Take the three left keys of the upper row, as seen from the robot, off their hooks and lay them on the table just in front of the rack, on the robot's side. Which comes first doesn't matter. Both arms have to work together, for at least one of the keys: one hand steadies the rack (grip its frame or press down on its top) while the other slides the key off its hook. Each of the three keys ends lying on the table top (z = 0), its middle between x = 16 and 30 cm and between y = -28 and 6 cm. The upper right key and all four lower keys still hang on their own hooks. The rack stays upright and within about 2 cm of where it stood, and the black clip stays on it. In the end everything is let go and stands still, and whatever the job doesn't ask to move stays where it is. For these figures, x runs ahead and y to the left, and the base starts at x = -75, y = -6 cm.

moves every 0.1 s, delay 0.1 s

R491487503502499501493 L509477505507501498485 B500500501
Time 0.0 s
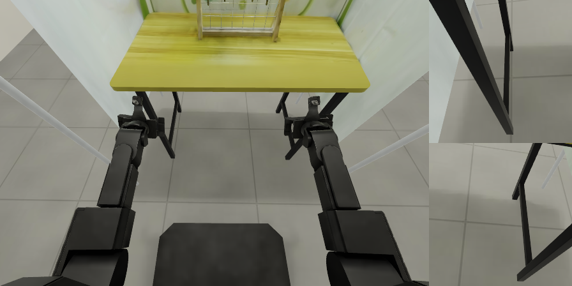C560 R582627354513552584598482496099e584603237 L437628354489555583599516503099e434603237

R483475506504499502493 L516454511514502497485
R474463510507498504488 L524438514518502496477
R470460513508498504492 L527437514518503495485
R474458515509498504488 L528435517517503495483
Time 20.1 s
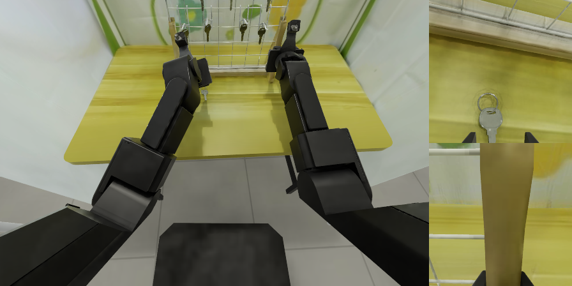C560 R551591396499526597600500502018e569593275 L485594366513567573596473508028e444595273

L513472498515495507500
L512473499515496507500e508497505
L512472499515496507500e506496507
L509469501516495508500
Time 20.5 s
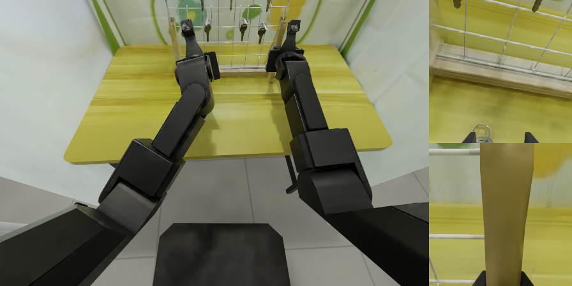C560 R551591396499526597600500502018e569593275 L488584366499551586598482512028e447595274

L508466504516495507500
L510462506516496507500
L511462508515497508500
L507463512515496509507
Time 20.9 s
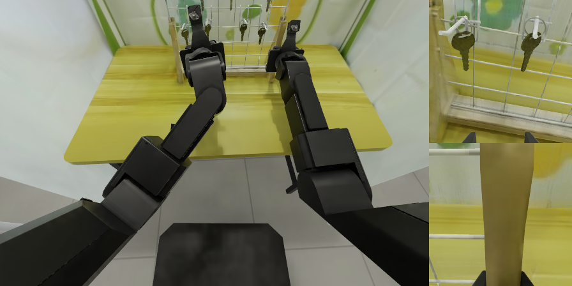C560 R551591396499526597600500502018e569593275 L488571368486529595598491517028e450593277

L506466514515496509507e503484520
L505473520513497507507e502482522
L504477527511498508500
L500491534505498504500
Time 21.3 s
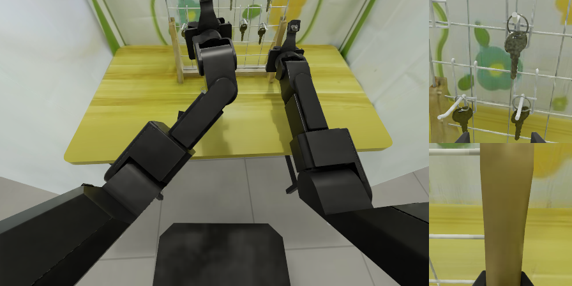C560 R551591396499526597600500502018e569593275 L489557374479505598598498521036e451587284

L499500536
L498502528500499500500
L500500524
L501502521e504487512
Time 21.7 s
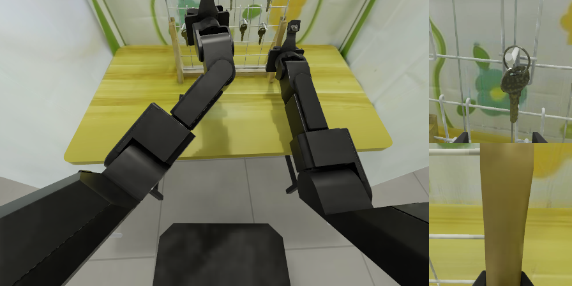C560 R551591396499526597600500502018e569593275 L488555385478500598598500522037e452582289

L501501520e503486513
L501497514
L502502511499500501490
L502503510499500501490
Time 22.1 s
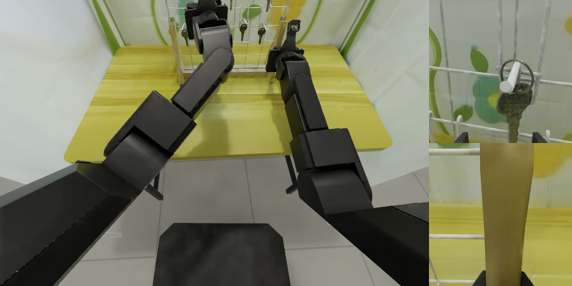C560 R551591396499526597600500502018e569593275 L487556391478500597597499522035e453578293

L502501510500500500494
L504499510
L504499509e502490508
L503499509e500488509
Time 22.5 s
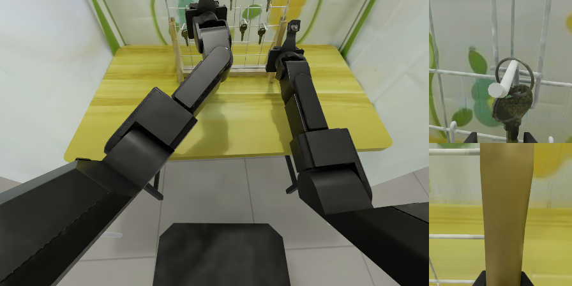C560 R551591396499526597600500502018e569593275 L487557395478500597597500522027e453577294

L504495507
L502499505
L502502502
L502500502
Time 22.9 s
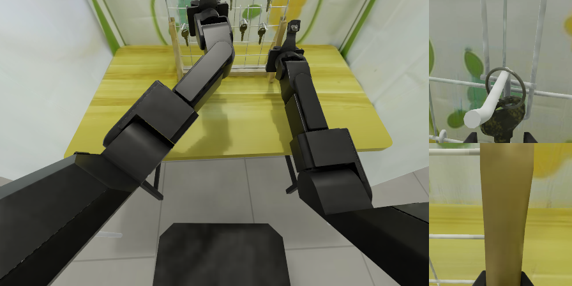C560 R551591396499526597600500502018e569593275 L488556396478500597597499522027e453574296

L503499501
L503499501
L502499501
hold
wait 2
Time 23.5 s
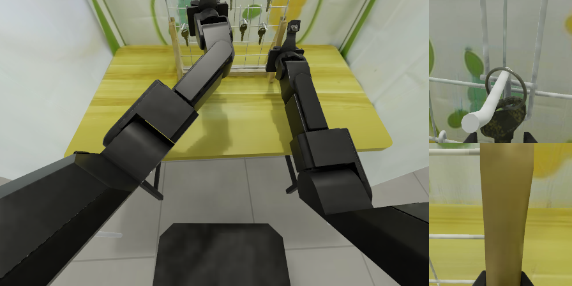C560 R551591396499526597600500502018e569593275 L488556397478500597597500522027e453574296

hold
L500500500500500500495
L500500500500500500495
L500500500500500500490
L500500500500500500490
L500499500500500500490
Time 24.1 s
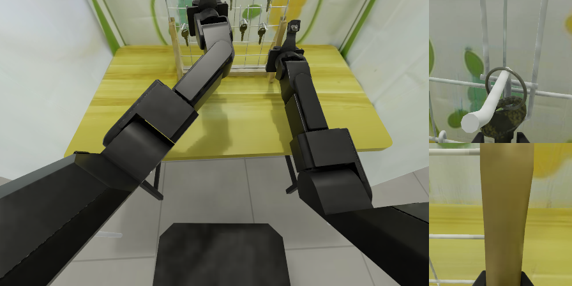C560 R551591396499526597600500502018e569593275 L488556397478500597597500522016e453574296

L500500500500500500493
L500499500500500500495
L500500500500500500495
L500499500500500500495
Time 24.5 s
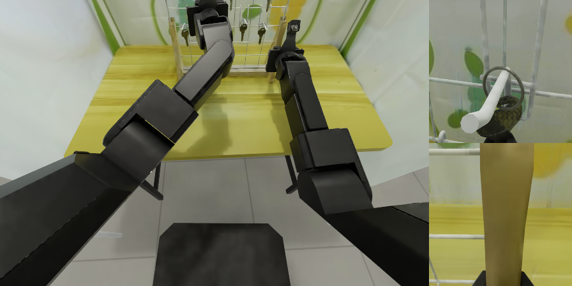C560 R551591396499526597600500502018e569593275 L488556397478500597597500522006e453574296

L500500500500500500495
L501497495500500500505
L502495490
L504494483
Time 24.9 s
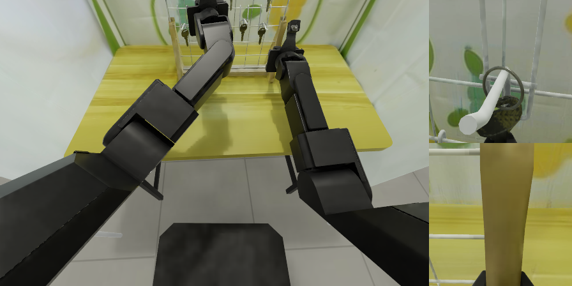C560 R551591396499526597600500502018e569593275 L488556396478501597597499522006e453574296

L503493479
L500497477
L499500477
L500495474e486505495
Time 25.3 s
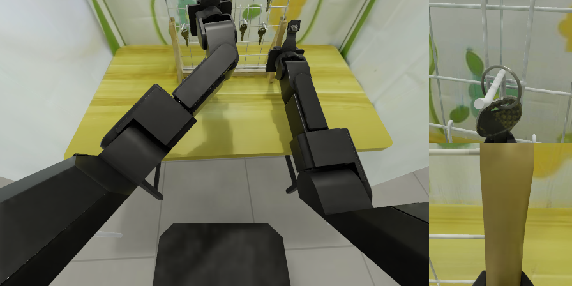C560 R551591396499526597600500502018e569593275 L489553390478501598598499522006e451575295

L501492470e485503496
L503498469497503499500
L506510468492504495500
L507521468489505494500
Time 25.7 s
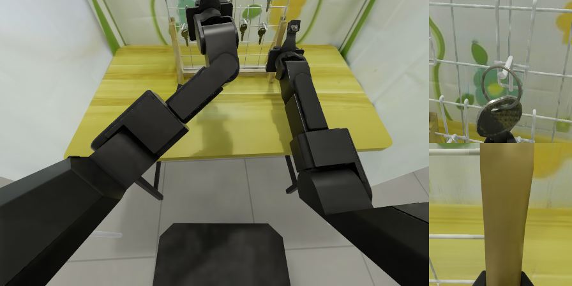C560 R551591396499526597600500502018e569593275 L490552380479507598598498521006e447576294

L508527470486506493500
L506529473485505492500
L506530475485505492500
L503520484491503495500
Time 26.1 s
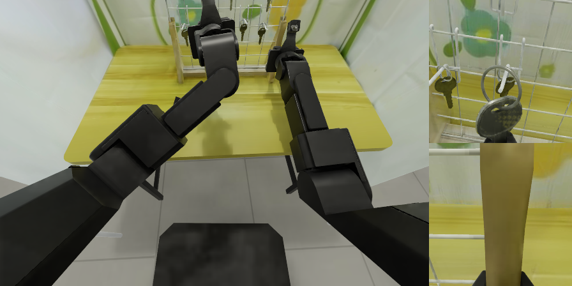C560 R551591396499526597600500502018e569593275 L494563371488529595599492515006e446580290

L501523488491503494500
L503531489487505493500
L501538489484505492500
L500538492484506491500
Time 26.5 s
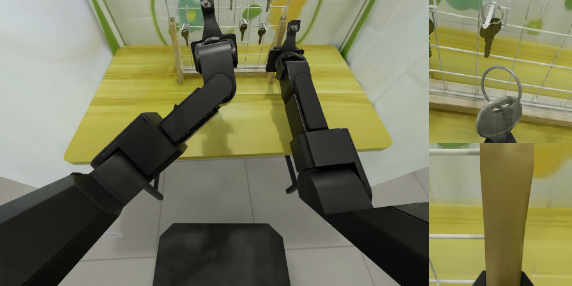C560 R551591396499526597600500502018e569593275 L497573367498546589598486510006e445583287

L499536497485506491500
L497538499485505492500
L494528500490501496500
L493532501490501497500
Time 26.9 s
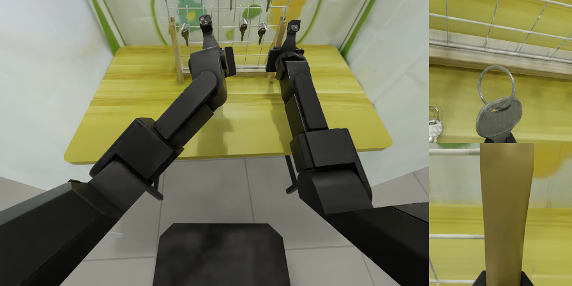C560 R551591396499526597600500502018e569593275 L501586366514562577597475503006e444586284

L499539500487505494500
L494534500489502496500
L493533500489501497500
L498532500488503496500
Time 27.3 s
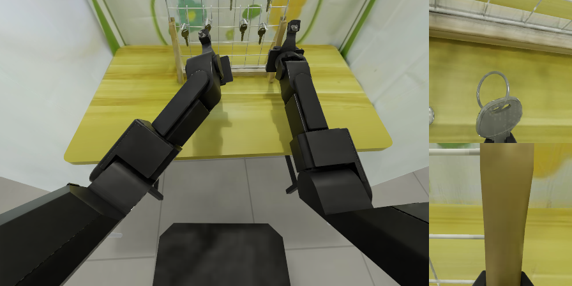C560 R551591396499526597600500502018e569593275 L502596366523571567595469500006e444587283

L495532501489501496500
L496521500493500497500
L497517499494500498500
L499517498494502497500
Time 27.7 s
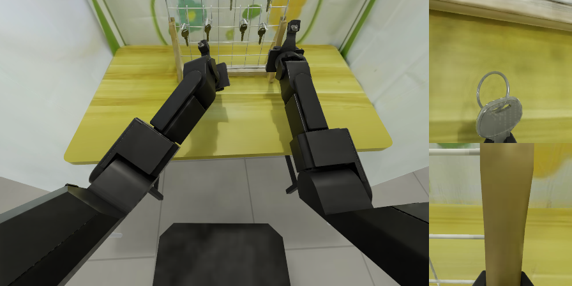C560 R551591396499526597600500502018e569593275 L502604367529576558593465500006e443588282

L498518499494501498500
L497515500495500498500
L498513499495500498500
L497511499496500498500
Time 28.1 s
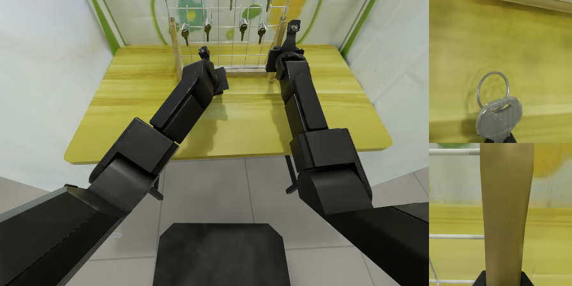C560 R551591396499526597600500502018e569593275 L502610367533579552592462500006e443588282

L499510500496501498500
L499510500496500498500
L499508501497500499500
L499502501
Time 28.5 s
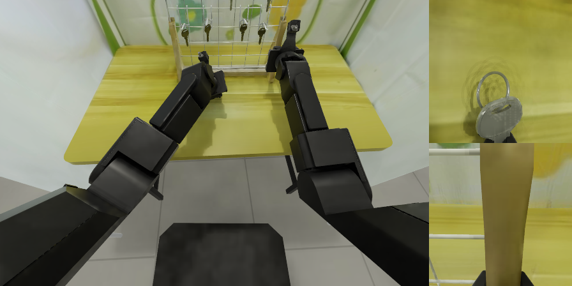C560 R551591396499526597600500502018e569593275 L502614367535581547592460500006e443588282

hold
L501498501
L501498501
L500498501
L501498501
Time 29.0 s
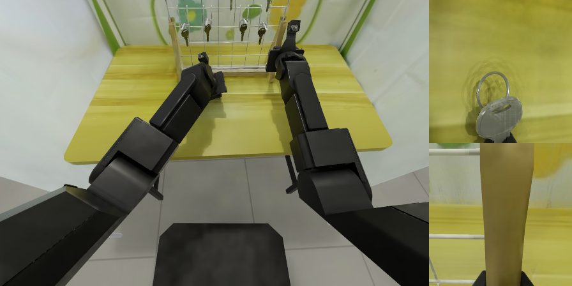C560 R551591396499526597600500502018e569593275 L501614367535581547592460500006e443588282

hold
hold
hold
hold
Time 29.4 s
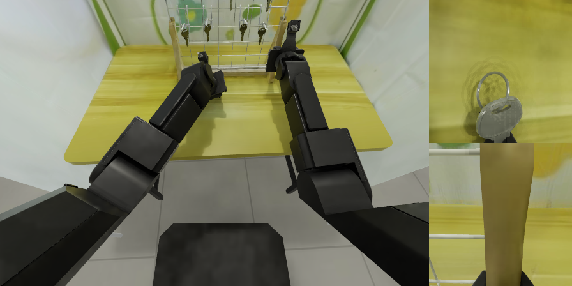C560 R551591396499526597600500502018e569593275 L502614367535581547592460501006e443588282

hold
hold
L500500499500500500524
L500500500500500500524
L500500500500500500515
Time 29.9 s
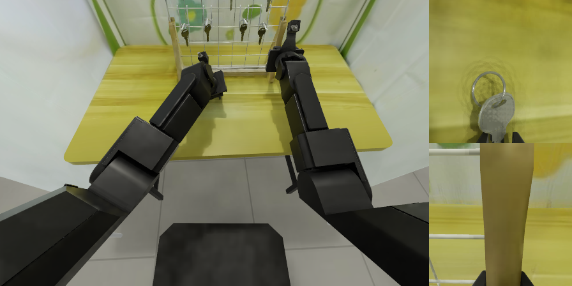C560 R551591396499526597600500502018e569593275 L502614367536581547592460500027e443588282

hold
hold
hold
hold
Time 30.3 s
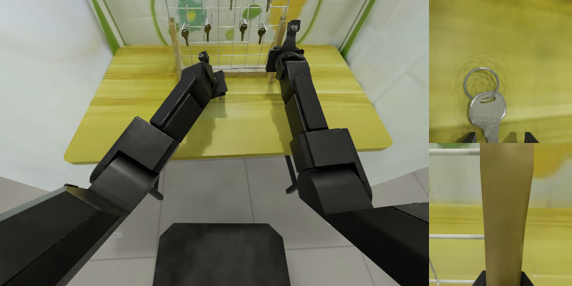C560 R551591396499526597600500502018e569593275 L502614367536581547591460500028e444588282

L500484496506495503500
L501467493512491506500
L512456489517495506500
L519459487517496506500
L517466490516496507500
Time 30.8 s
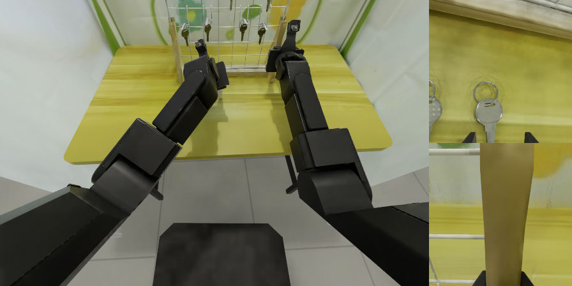C560 R551591396499526597600500502018e569593275 L500602367521575563594467508028e445588282

L518469493516497507500
L516470496516496508500
L516469497516496508500
L517467499516497508500
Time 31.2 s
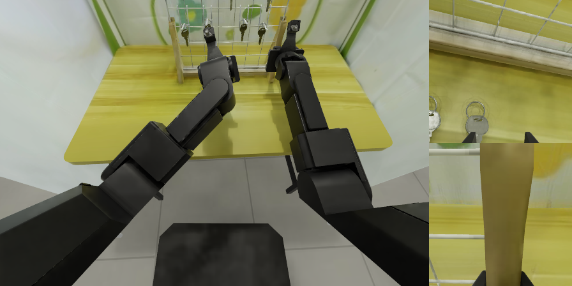C560 R551591396499526597600500502018e569593275 L502591366505561579597477511028e450587283

L516464501517496508500
L514466502517496508500
L514471502515496509500e513486514
L511470504515495510500e511483517
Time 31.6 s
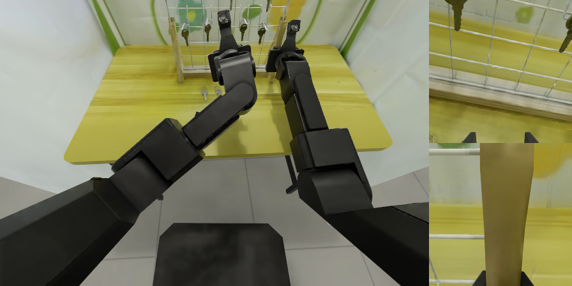C560 R551591396499526597600500502018e569593275 L506577367493541591598484515028e456584287

L511464508517496511500
L510464509516497510507
L508467509516496510507
L504472517514496509507
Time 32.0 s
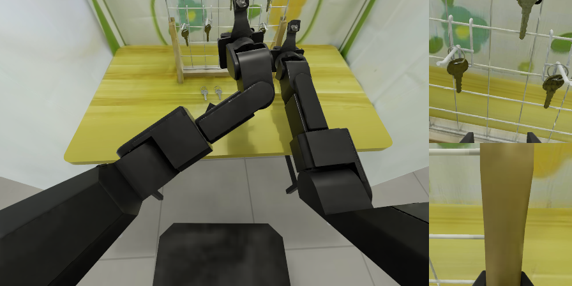C560 R551591396499526597600500502018e569593275 L508563370482518597598494520032e460579292

L505478523511498508500
L502489530506499505500
L498497533503499502500
L496500527
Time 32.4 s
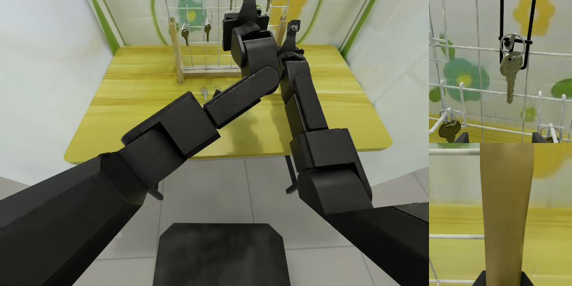C560 R551591396499526597600500502018e569593275 L510555380479501598598499521037e463573296

L497502522e504486509
L499501520e504486509
L499496518502499503500
L502500511
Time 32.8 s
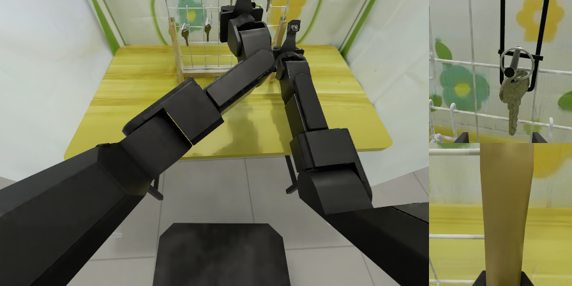C560 R551591396499526597600500502018e569593275 L508555389478501597597499522037e465569299

L502502509500500500490
L501500509500500500490
L500499509500500500494e500489507
L501498508e499488508
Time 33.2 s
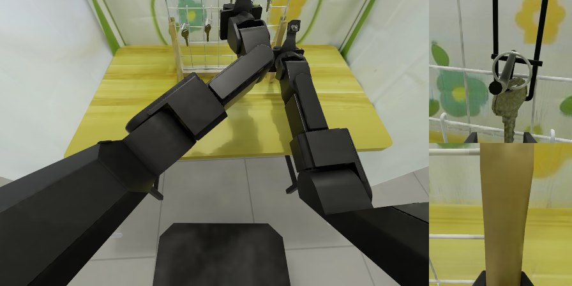C560 R551591396499526597600500502018e569593275 L508557393478502597597498523026e466568300

L501494507502500503500
L499499508
L498503507
L500501503
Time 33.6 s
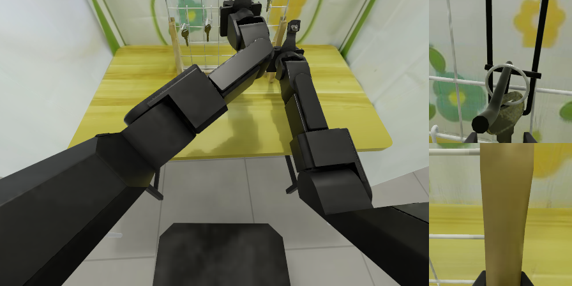C560 R551591396499526597600500502018e569593275 L508556396477500597597500523026e467565302

L503497501
L504496500
L503497500
L502499500
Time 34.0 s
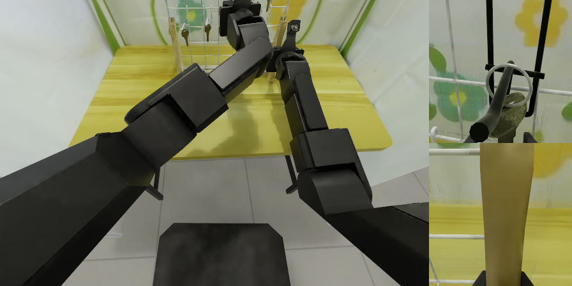C560 R551591396499526597600500502018e569593275 L508556396477500597597500523026e467564302

hold
hold
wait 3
L500500500500500500495
L500499500500500500495
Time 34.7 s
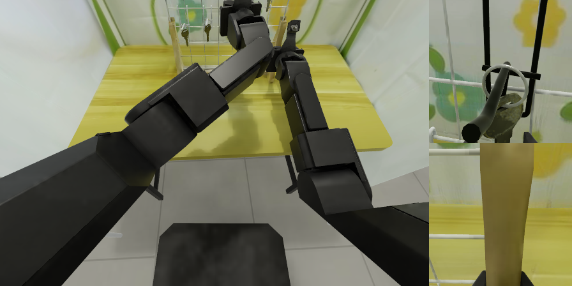C560 R551591396499526597600500502018e569593275 L508556396477500597597500523025e467564302

L500500500500500500490
L500499500500500500490
L500499500500500500490
L500499500500500500493
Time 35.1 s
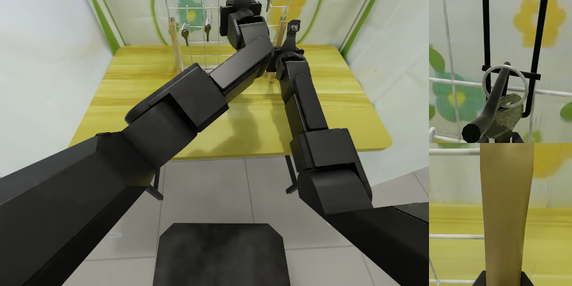C560 R551591396499526597600500502018e569593275 L508556396477500597597500523011e467564302

L500499500500500500495
L500499500500500500495
L500499500500500500495
L500499500500500500495
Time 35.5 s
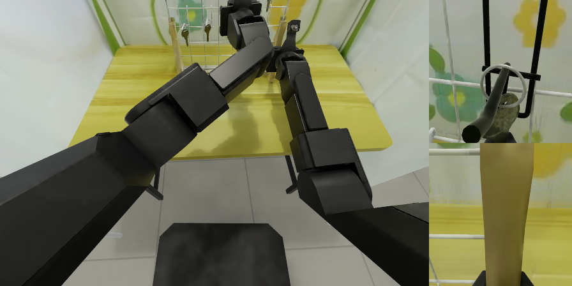C560 R551591396499526597600500502018e569593275 L508556396477500597597500523005e467564302

L501497494500500500505
L503495489
L504496483
L504497479
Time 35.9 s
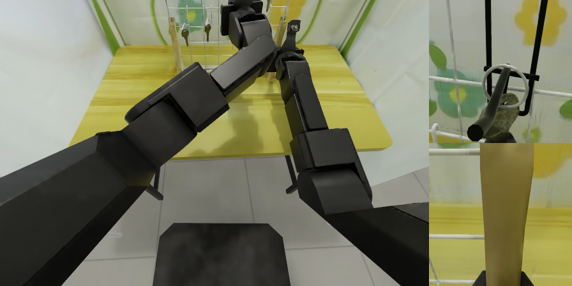C560 R551591396499526597600500502018e569593275 L509555394477502597597499523005e467564302

L502499478
L498503479e485503500
L498499476e484501501
L500494473501502502500
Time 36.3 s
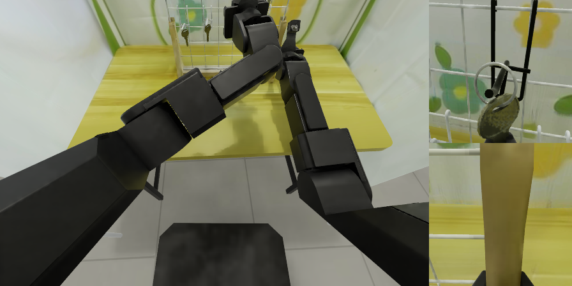C560 R551591396499526597600500502018e569593275 L510554387476503597597498524005e465564302

L501497471498503499500
L503508470493505497500
L501515472490506495500
L501522474487507493500e487520488
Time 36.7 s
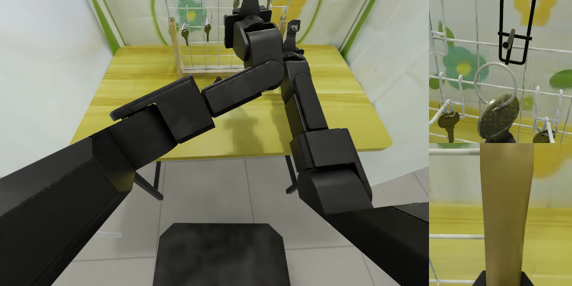C560 R551591396499526597600500502018e569593275 L511555376480513597598496521005e460565302

L500528476486506493500e490526483
L499539477483505490500
L499538483483506491500
L496536488484505492500
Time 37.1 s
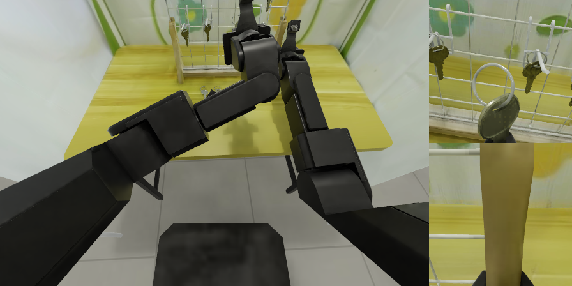C560 R551591396499526597600500502018e569593275 L513566368491535593599489513005e457571298

L495538491484505492500
L496540493484507492500e489523481
L494540497485506492500e489522481
L493543498484505492500
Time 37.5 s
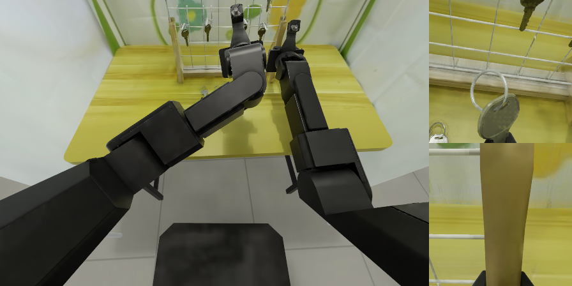C560 R551591396499526597600500502018e569593275 L515580366507555583598480505005e455577294

L492529500490502496500
L490532501490502497500
L493540502486504495500
L488537501489501497500
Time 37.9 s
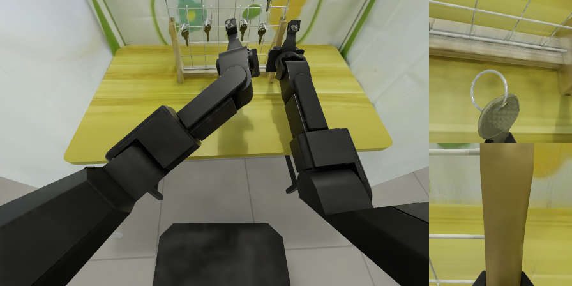C560 R551591396499526597600500502018e569593275 L517589366520566572596471500005e453581290

L487536501489501498500
L492536500488503496500
L489536501489502497500
L489528499492500499500
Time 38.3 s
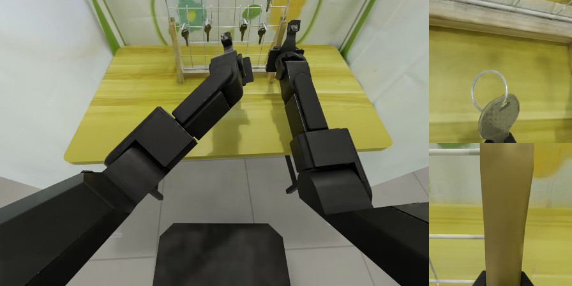C560 R551591396499526597600500502018e569593275 L517599367529574561593464499005e452583289

L490525499494500500500
L492523499494501499500
L491524499493500499500e492500499
L491522498494500499500e492499500
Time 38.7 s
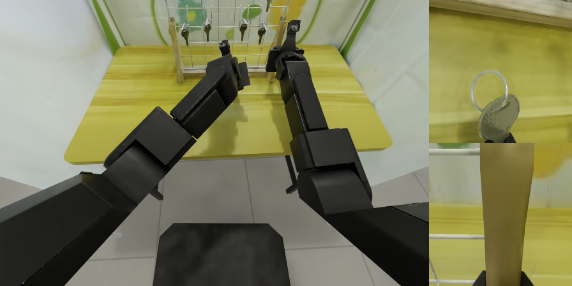C560 R551591396499526597600500502018e569593275 L517605367534577554592461499005e451583288

L489518500496500501500
L491515500496501501500
L494513500496501501500
L493512502496500500500
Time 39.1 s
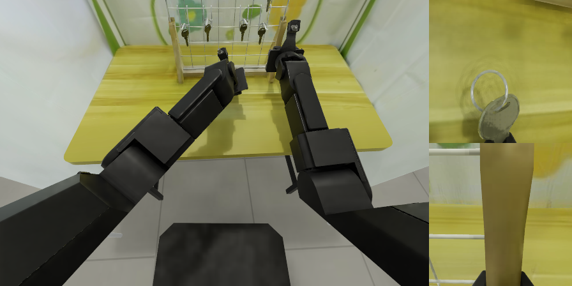C560 R551591396499526597600500502018e569593275 L517611367536580549591459500005e450583288

L493509502
L492506502
L494503501
L495503501
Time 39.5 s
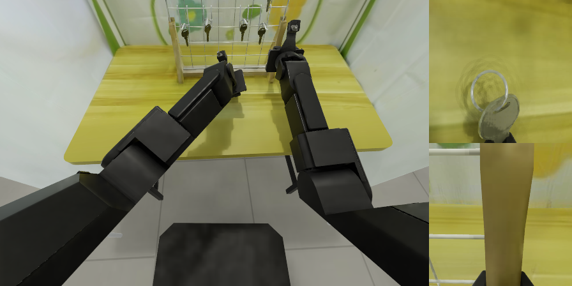C560 R551591396499526597600500502018e569593275 L517613367537580547591458500005e450583288

L494503501
L495503501
L495502500
L497502500
L498501500
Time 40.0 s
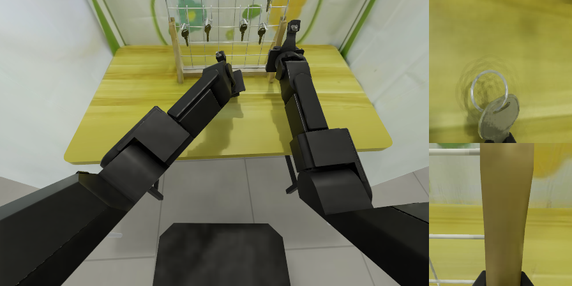C560 R551591396499526597600500502018e569593275 L516614367536581547591459501005e450583288

hold
hold
R500500500500500500530 L500500499500501500524
R500500500500500500530 L500500499500501500524
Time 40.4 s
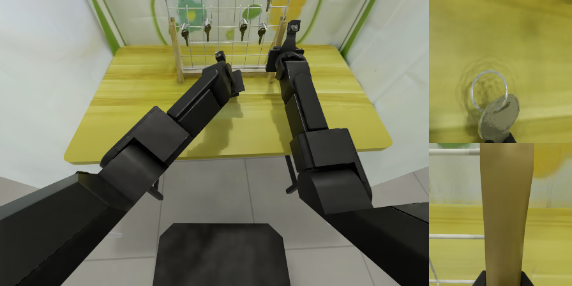C560 R551591396499526597600500501023e569593275 L515614367536581547591459501009e450583288

R499500500500500500519 L500500500500500500516
hold
hold
hold
